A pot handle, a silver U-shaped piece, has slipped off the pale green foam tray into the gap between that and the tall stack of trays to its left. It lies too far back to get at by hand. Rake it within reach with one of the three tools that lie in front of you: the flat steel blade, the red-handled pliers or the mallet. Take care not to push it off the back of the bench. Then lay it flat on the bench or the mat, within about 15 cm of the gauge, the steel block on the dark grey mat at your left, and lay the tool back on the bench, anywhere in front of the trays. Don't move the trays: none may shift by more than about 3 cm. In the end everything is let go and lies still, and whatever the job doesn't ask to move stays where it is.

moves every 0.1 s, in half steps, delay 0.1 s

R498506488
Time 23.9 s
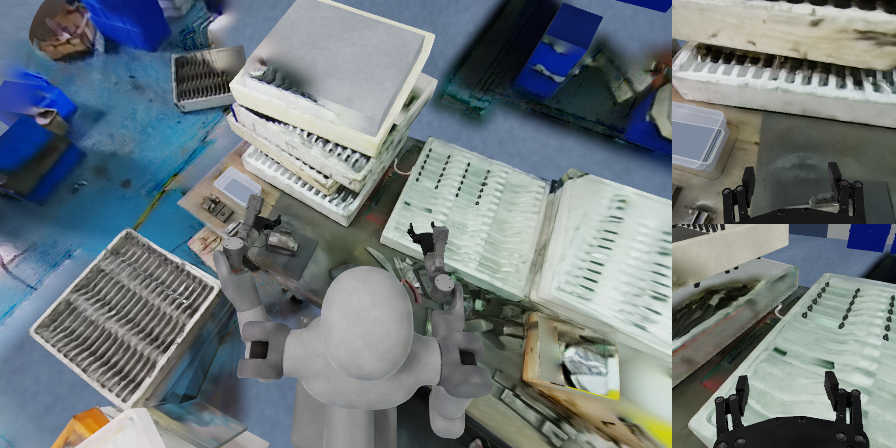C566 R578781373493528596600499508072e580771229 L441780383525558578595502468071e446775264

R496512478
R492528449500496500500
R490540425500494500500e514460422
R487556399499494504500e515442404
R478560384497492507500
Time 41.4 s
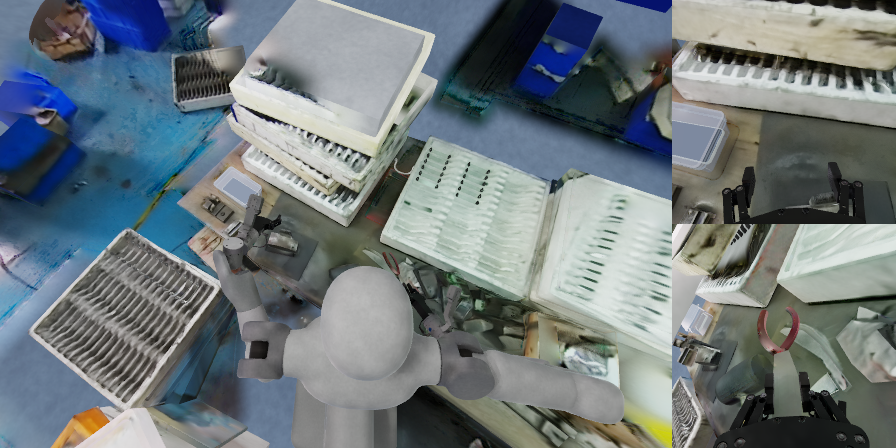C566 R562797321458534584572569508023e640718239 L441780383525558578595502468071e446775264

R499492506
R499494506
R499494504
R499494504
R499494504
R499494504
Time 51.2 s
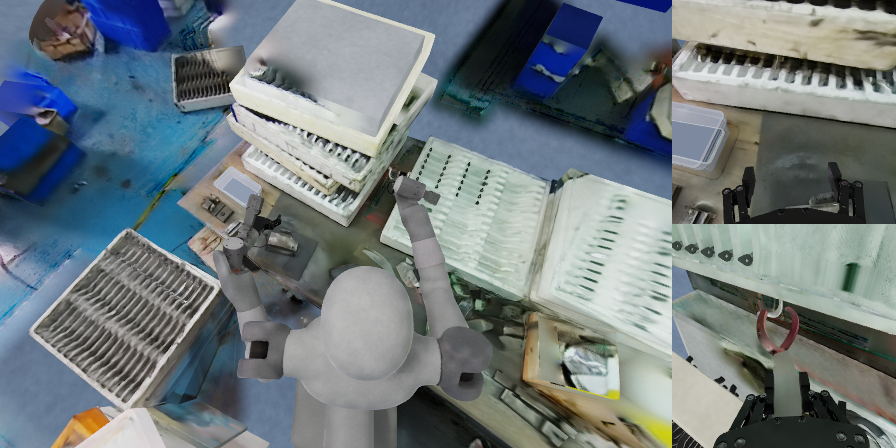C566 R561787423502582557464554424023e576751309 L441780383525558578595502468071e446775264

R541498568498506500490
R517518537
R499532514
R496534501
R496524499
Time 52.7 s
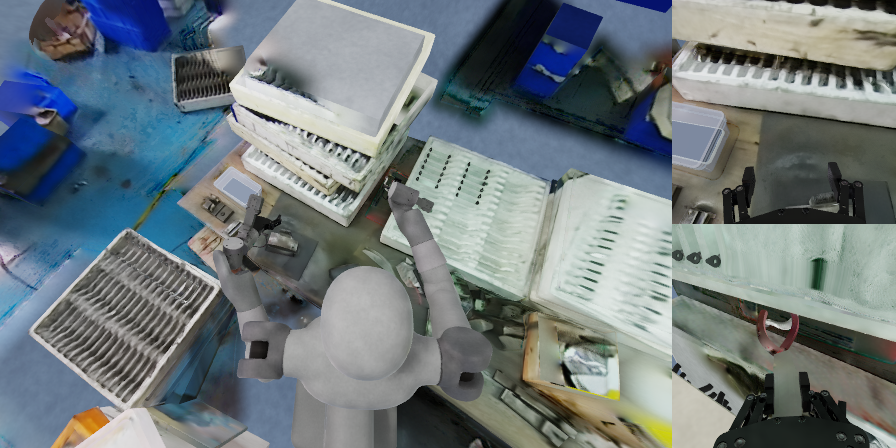C566 R555794416503582557461553425023e580754306 L441780383525558578595502468071e446775264

R458510428500496500490e528526464
R458508428e529520468
R463506432502496498490
R461504432
R458508428502496500490
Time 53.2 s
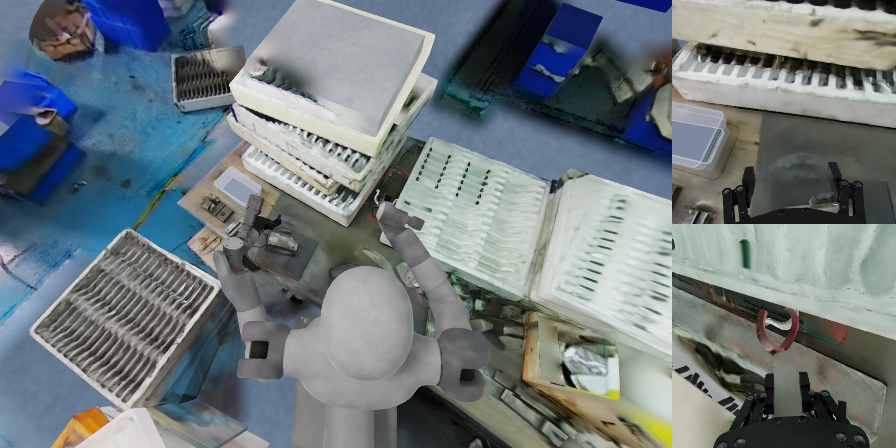C566 R545794399503581558463555425023e585761297 L441780383525558578595502468071e446775264

R458508428504496499490
R462508428504494501490
R464508425502492502490
R468508425504492501490e495532442
R466508425504490501490e487536431
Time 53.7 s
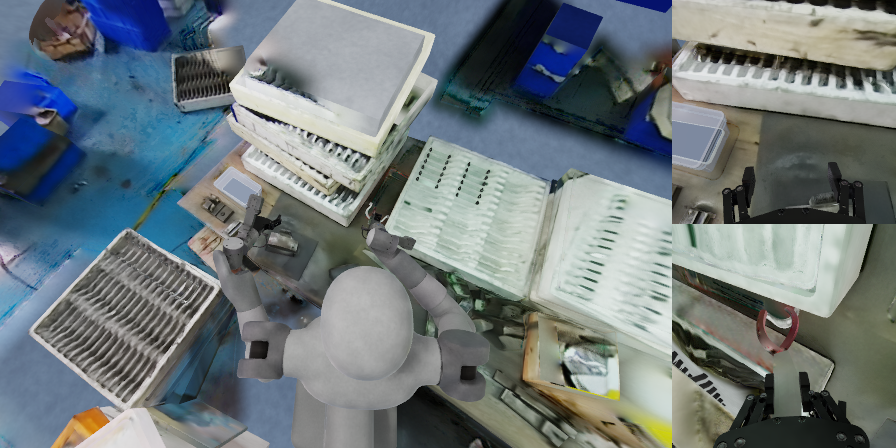C566 R535795381500578562467559426023e588766287 L441780383525558578595502468071e446775264

R463514419501492504490
R465514423503492504490
R478508445502492502490e482524436
R487504464502492500490e473522442
R498488478506486497490
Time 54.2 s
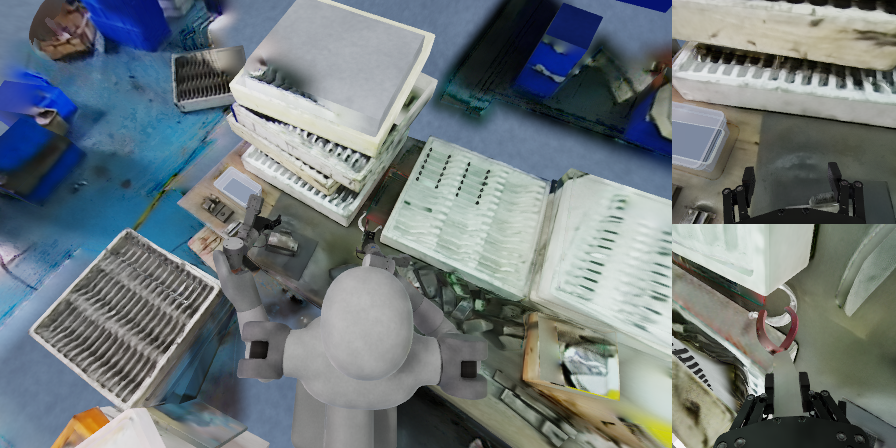C566 R528795366495575565472562427023e586772272 L441780383525558578595502468071e446775264

R510472486508476490490
R518470497510480490490
R512476500509486494490e513500483
R506488501504494497490e497504484
hold
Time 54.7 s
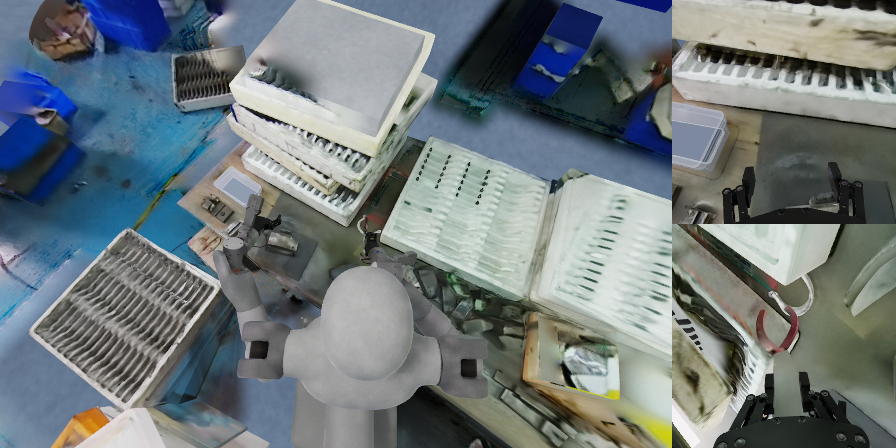C566 R529790363489571569487568428023e590773267 L441780383525558578595502468071e446775264

hold
hold
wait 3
R505504495505496495490
R508506488511490492490
R516516468519480484490
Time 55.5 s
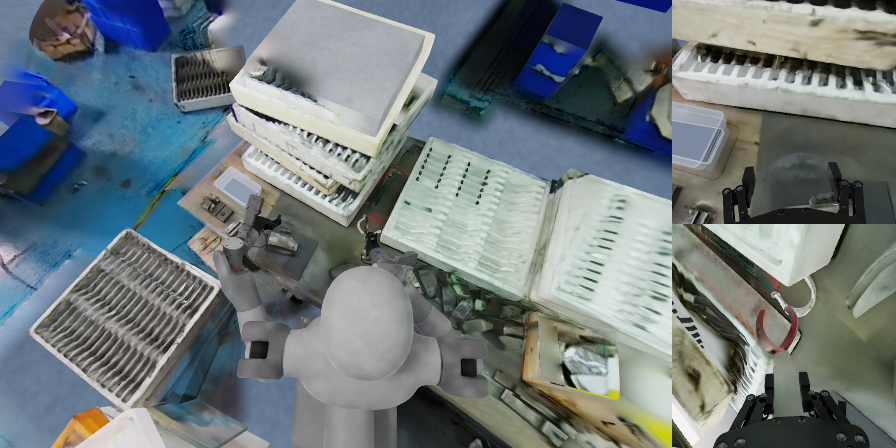C566 R530790363488570571489570430023e592772264 L441780383525558578595502468071e446775264

R523522457526474477490
R528532444527470473490
R530534442529466470490
R533538437527464471490 L512502500500504502500
R535538437525462473490 L526504499500508502500
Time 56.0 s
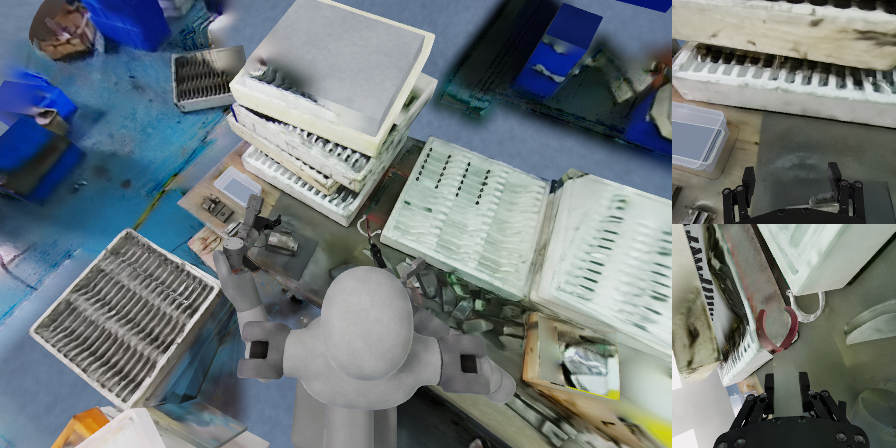C566 R535793353481551584521586453023e610764248 L442780383525558578595502467071e446775264

R540538431522460476490 L557508500499518504500
R547542426518458474490 L584510501499526506500
R574540419513466469490 L608512500500534510492
R598534413510476466490 L622514502500540510492
R608522413506490466490e557376487 L628516499500540510490
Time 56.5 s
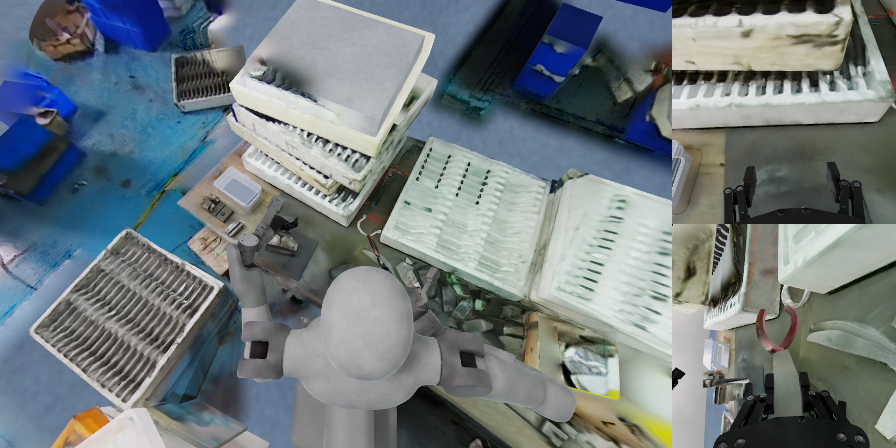C566 R547800336462540584552584483023e631740240 L461783383538560571585507448066e444775265

R612516414504498467490e543384500 L626516497499538508494
R605514417504500467490 L626518491499538506492e484492535
R599518420503500463490 L624520489499536508494e485490539
R560520448504492457490 L623524485499536508492
R525524473503484451490 L625522485499536504495
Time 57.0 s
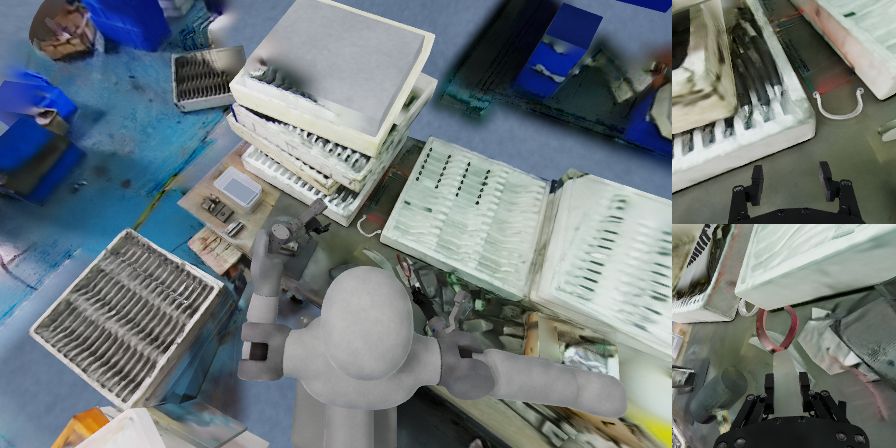C566 R573803318474544586576564490023e641716241 L494788381555563554562512423054e442773274

R507518495505484452490 L623530485496536503492
R503518504505484452490 L621536486496538503494
R499516506507484452490 L606552490492542501490
R499514506507482452490 L591566497488544500492e514470585
R497518507506486458490 L562566505486536501491e508466584
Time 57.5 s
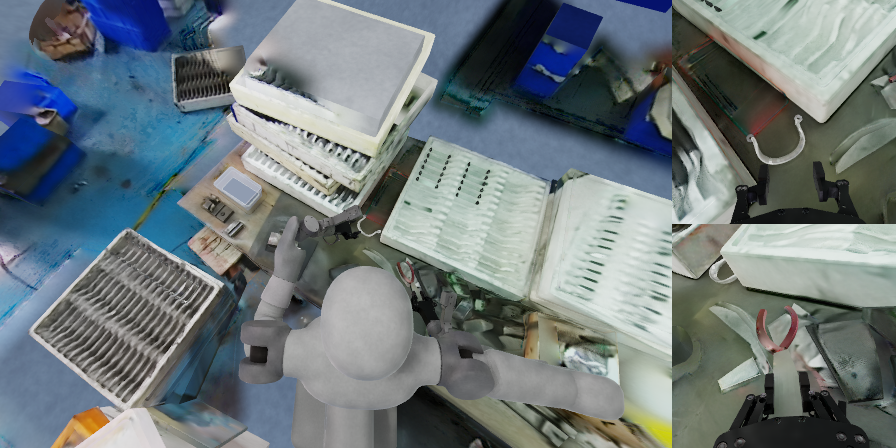C566 R574808316482551584597522508023e640719240 L524799377570566528531508405041e448771287

R497522507507488462490 L536560509489530504494
R502536498504494479490 L523540506492522501495
R506548491501498494490 L517524505494514499500
R510556488 L509510502496506501500e492484524
R508556486 L504502501e483488515
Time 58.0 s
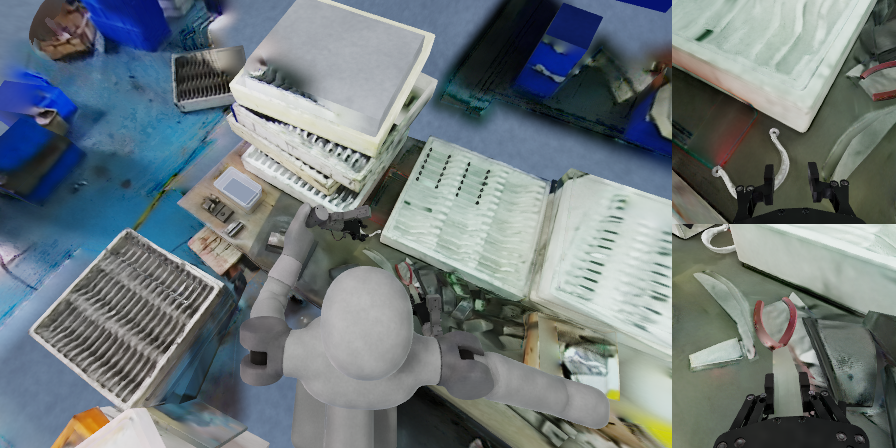C566 R574817315486551585599500516023e637727236 L532810378573568507510500401033e451765301

R506542491 L494502503
R506530497
R506514499
R504506499
R504502499
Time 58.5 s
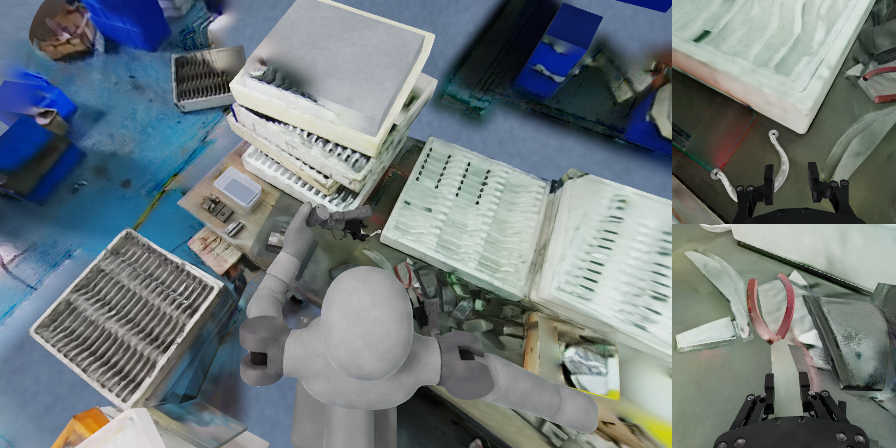C566 R575825314486552584599500516023e634732233 L532810378573568507510500400033e449763303

R504502499
R504502499
R504502499
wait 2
R502502500500502500522 L504510501
R502500500500500500522 L511520504
R500490500500500500518 L523540504500498500500
R498480500 L530556507
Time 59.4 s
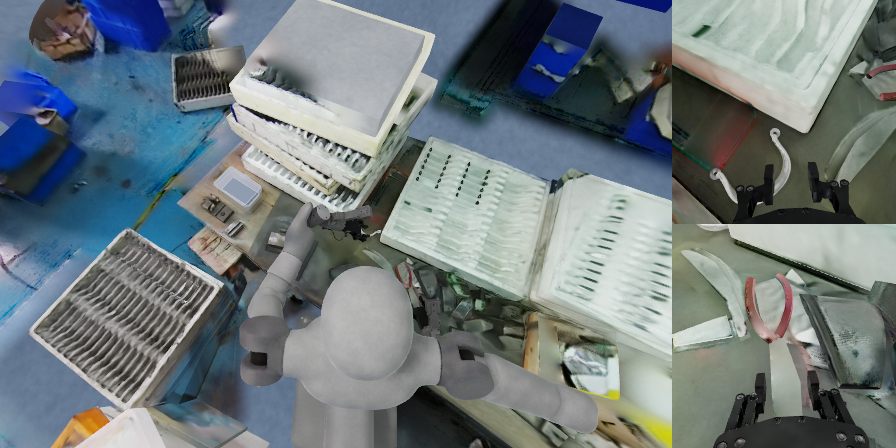C566 R576824314487552585599500516041e634732234 L533813379572568508511500401033e450763303

R499460494 L527556503
R500442488 L519544503500498498500e516494511
R499440484 L511530502e504494509
R499446484 L502526498
R500462488 L500510500
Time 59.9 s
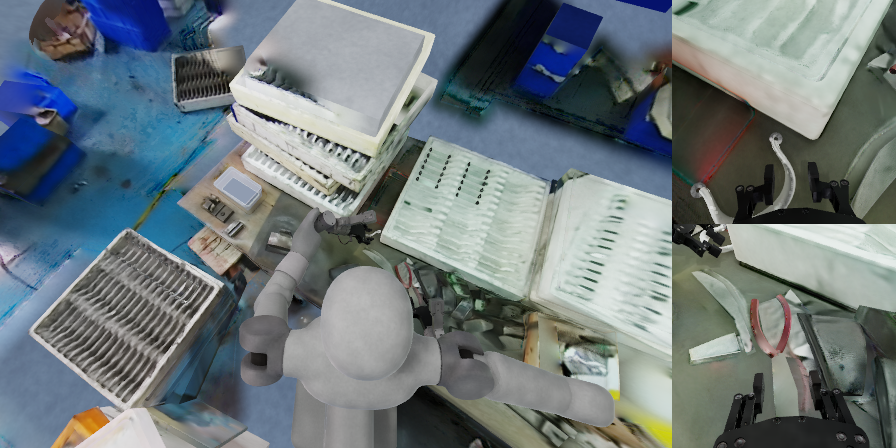C566 R576813312487551585599500515043e638723237 L538825380573568509512500401033e455763305

R499476492
R499488494 L504498499
R498496498 L504498499
L504498499
hold
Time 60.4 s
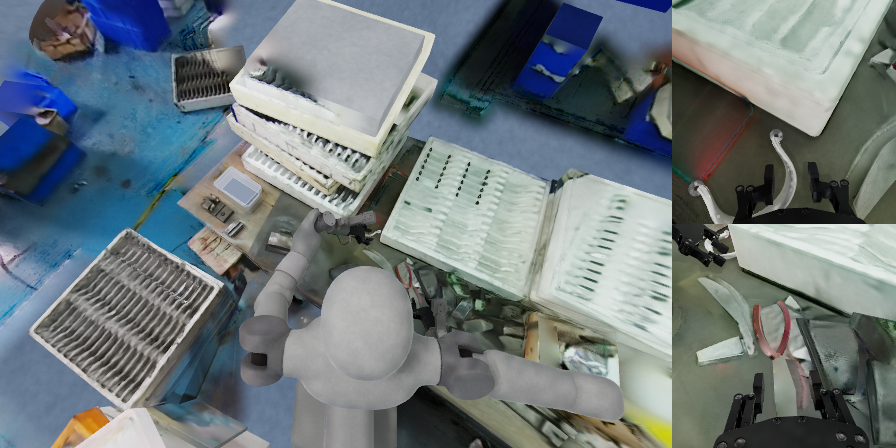C566 R576809311487552585599500516043e640718239 L538826380573568509512500401033e455762305

hold
hold
L500500500500500500467
L500500500500500500467
L500500500500500500480
L500500500500500500490
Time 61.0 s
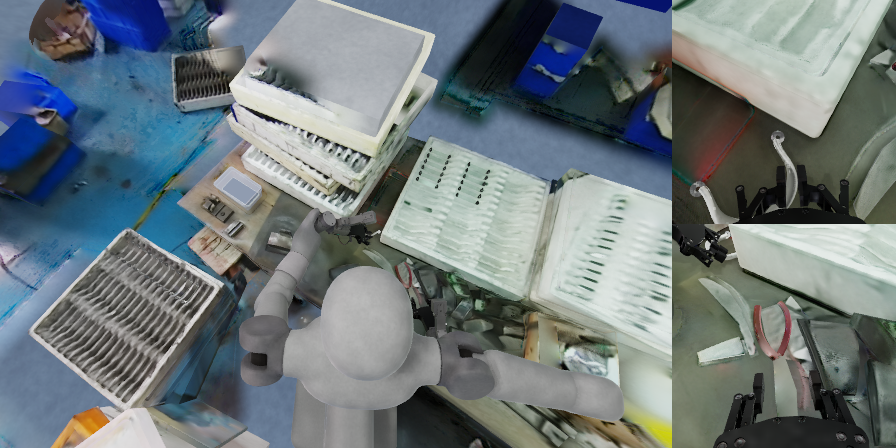C566 R576809311487551585599500516043e640719239 L538826380573568509512500401011e455762305

L500500500500500500490
L500500500500500500490
L500488498
L500474498
L492456487500498502490
L483444475500494502490
L464442448502484500490
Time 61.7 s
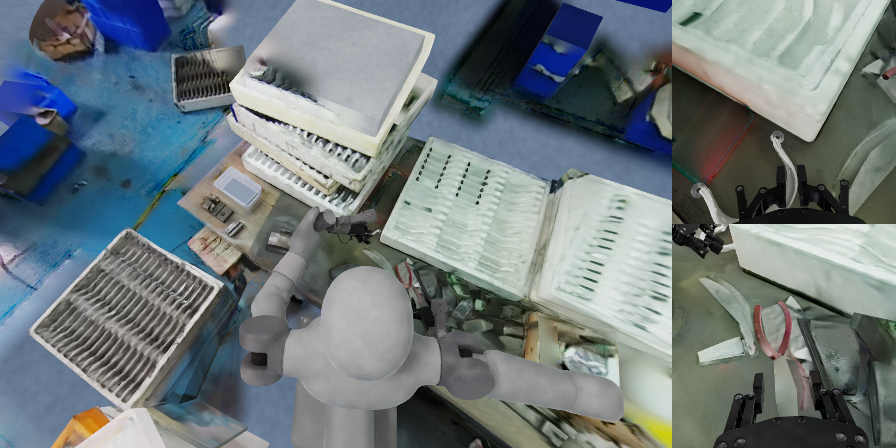C566 R576809311487552585599500516043e640719239 L537819378572569510513500401011e452764302

L448444426504476499490
L427456434504468501490
L417462457502462502490
L400480496502456502490
L391492524505452503490
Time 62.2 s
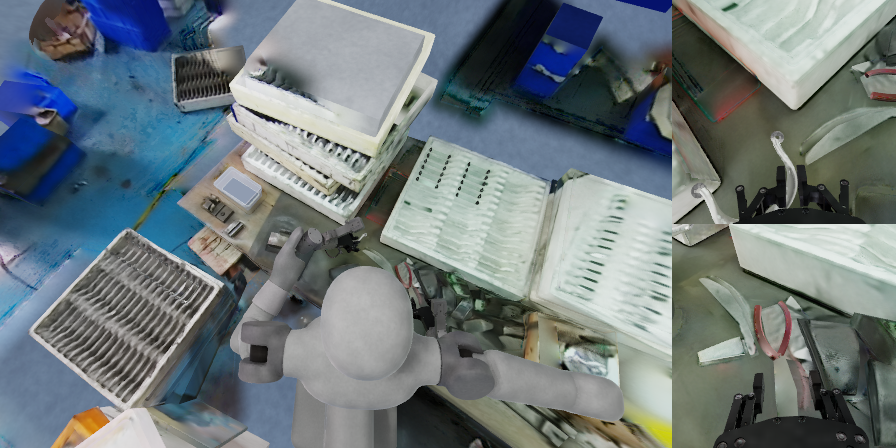C566 R576809311487551585599500516043e640719239 L520806367565569531540503409011e438770280

L384508544505448503490
L387516550505448503490
L396532554502450502490
L405544558502452502490
L422554551502460502490
